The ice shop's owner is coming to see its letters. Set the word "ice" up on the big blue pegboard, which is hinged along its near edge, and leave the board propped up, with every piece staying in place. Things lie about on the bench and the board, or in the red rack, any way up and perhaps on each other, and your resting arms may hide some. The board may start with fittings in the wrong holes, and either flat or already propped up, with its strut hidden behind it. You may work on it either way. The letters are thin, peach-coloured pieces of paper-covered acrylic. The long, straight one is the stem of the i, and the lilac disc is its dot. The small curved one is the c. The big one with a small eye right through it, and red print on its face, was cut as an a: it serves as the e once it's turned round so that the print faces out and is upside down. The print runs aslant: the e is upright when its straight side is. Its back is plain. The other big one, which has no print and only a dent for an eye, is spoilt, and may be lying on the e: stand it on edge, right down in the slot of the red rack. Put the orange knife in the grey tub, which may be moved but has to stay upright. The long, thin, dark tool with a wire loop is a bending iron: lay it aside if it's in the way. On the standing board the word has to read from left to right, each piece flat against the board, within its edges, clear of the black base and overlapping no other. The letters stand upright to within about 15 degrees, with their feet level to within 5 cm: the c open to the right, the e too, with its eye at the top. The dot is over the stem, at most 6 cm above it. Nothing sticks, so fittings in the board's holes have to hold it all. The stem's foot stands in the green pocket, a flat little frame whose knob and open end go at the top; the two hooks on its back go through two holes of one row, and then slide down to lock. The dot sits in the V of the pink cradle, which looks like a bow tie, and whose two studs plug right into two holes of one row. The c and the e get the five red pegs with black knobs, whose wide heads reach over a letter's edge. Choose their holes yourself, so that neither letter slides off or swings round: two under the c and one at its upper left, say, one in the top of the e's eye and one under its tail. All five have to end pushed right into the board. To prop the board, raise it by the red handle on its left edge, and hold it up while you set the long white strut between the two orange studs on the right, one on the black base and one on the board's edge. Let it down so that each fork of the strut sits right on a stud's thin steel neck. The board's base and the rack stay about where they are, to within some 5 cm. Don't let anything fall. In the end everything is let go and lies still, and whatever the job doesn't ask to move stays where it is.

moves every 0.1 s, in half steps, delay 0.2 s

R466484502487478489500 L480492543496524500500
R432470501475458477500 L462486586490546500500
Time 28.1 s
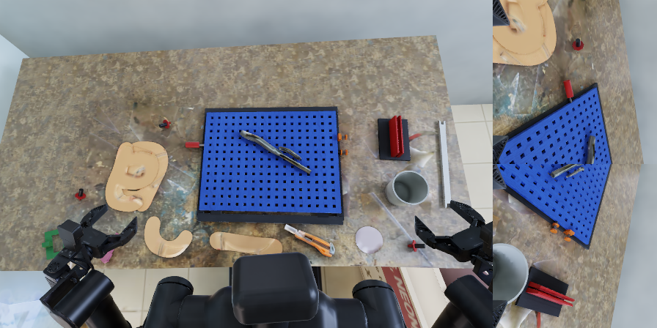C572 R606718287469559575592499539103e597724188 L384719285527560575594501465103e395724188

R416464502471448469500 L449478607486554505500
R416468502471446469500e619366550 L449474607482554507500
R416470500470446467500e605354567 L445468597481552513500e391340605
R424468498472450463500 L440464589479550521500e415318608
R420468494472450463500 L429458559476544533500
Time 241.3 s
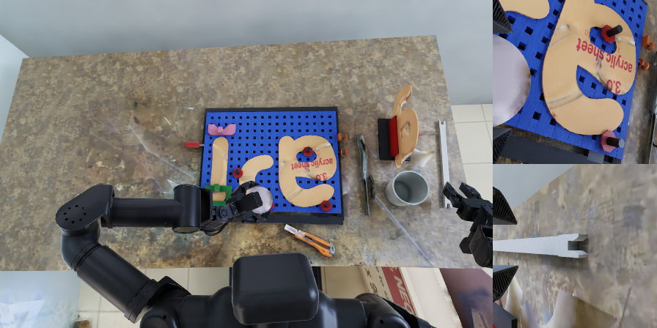C572 R656767312506570571400500509043e626679198 L491758303555575537539517409093e383668266

L478490589506494506490
L472494595504490506490
L471496601504488508490
L469496604504486506490
L469498602502484504490e521504521
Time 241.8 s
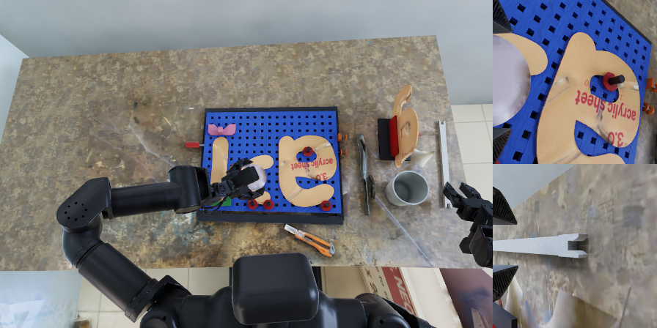C572 R656767312506570571400500509043e626679198 L484758326547576544545522413093e386666269

L465500602500478504490
L463500602498474502490
L457498612496466500490
L450498619496460498490
L444498621496454492490
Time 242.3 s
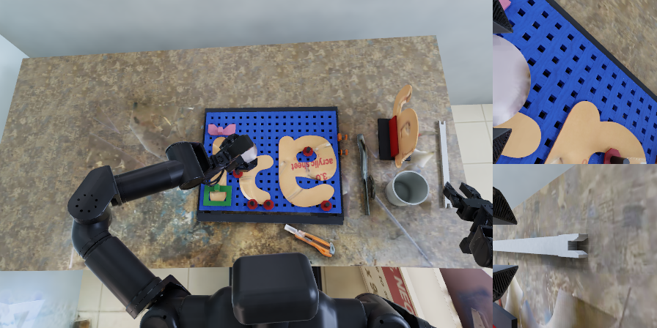C572 R656767312506570571400500509043e626679198 L474758352535578552562522425093e393666275

L440500619493448488490
L441504609495448486490
L449506597497450486490
L454514578497454484490
L461516568499458484490
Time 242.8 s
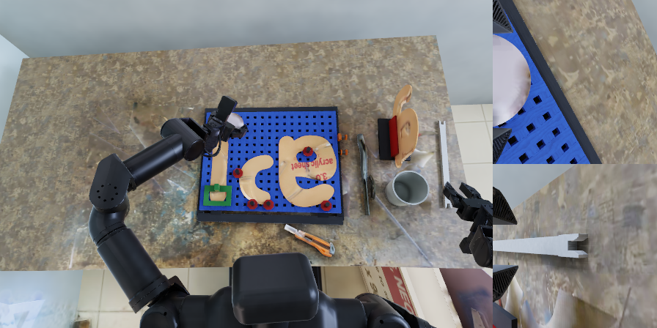C572 R656767312506570571400500509043e626679198 L458758380517578560590512459093e402671281

L463524558499460488490
L464528552499460488490
L476538535500468490490
L481546519500476492490
L494550498500488496490
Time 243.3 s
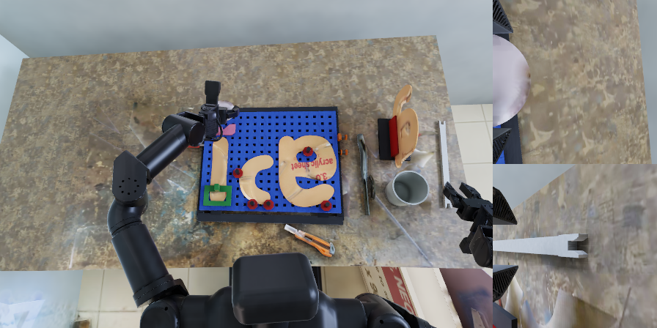C572 R656767312506570571400500509043e626679198 L448764395503577564600502493093e409678285

L501550484
L503530486
L500514492
hold
hold
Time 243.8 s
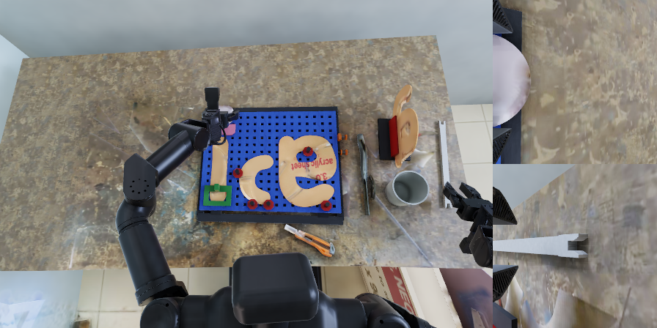C572 R656767312506570571400500509043e626679198 L447772394501577564600500498093e411684285

hold
L498498500
L498500500
L498502500502500500490
L498504500
L498506496502500500490
L498504498
L498506496
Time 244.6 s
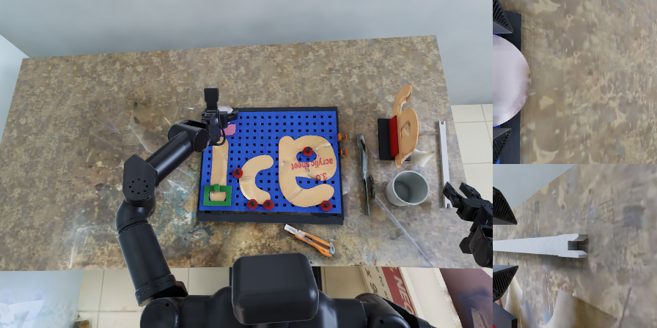C572 R656767312506570571400500509043e626679198 L447773394501576565600500498093e411685285

L498506498
L498506498
L500506500
L500506500
L502504500
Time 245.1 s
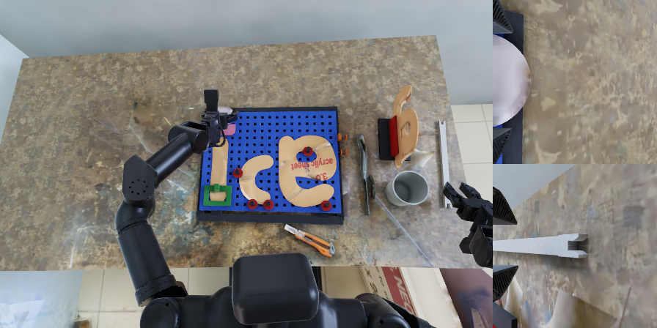C572 R656767312506570571400500509043e626679198 L446774394501576565600500498093e410685285

L504506498
L504508498
L500500500
hold
hold
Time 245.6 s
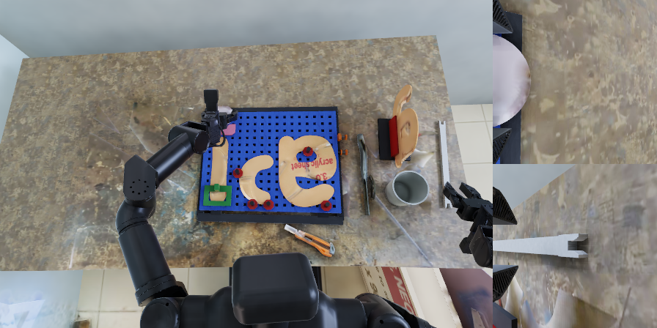C572 R656767312506570571400500509043e626679198 L446774394501575566600500498093e410686285

hold
hold
L502502492
L501502484
L501500480
L501500480
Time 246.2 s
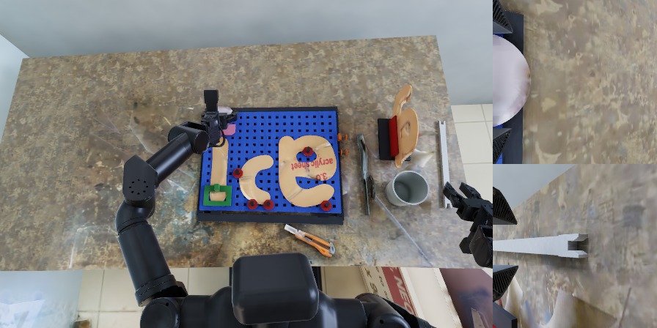C572 R656767312506570571400500509043e626679198 L446774393501575566600500498093e409685284

L501500482
L501500482
L499500482
L499502482
L499502488
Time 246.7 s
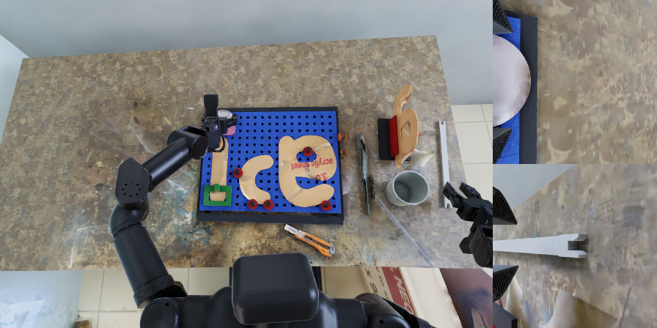C572 R656767312506570571400500509043e626679198 L446774389501576566600500498093e406685282

L502502494
hold
hold
L500502500500498500514
L500502500500500500511
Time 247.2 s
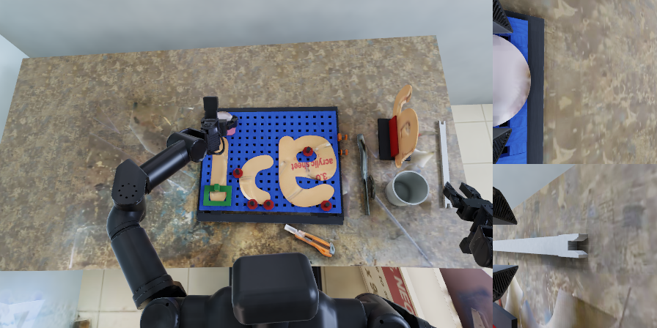C572 R656767312506570571400500509043e626679198 L446774387501575566600501498093e404685282

L502502498500500500509
L502498500502500500505
hold
hold
hold
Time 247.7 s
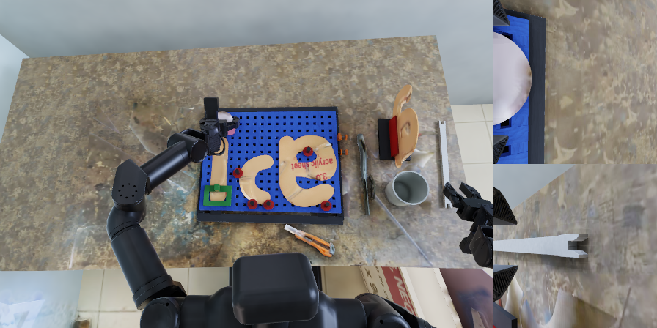C572 R656767312506570571400500509043e626679199 L446774387501575566600500498103e403685281

hold
R501522518 L499480486
R502544534 L498462468
R500546534 L499466480
R501536526 L500482496
R503524520 L500494502
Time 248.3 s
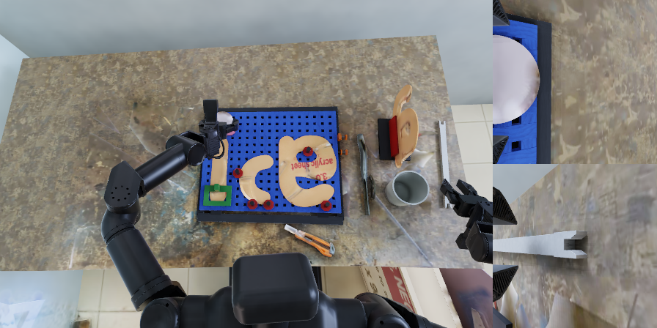C572 R656773317506570571400500509043e627679204 L446770383501575566600501498103e400683280

R503516516
R502508508498502500460
R500504502498502500460
R500502500500500500468
R500500500500500500482
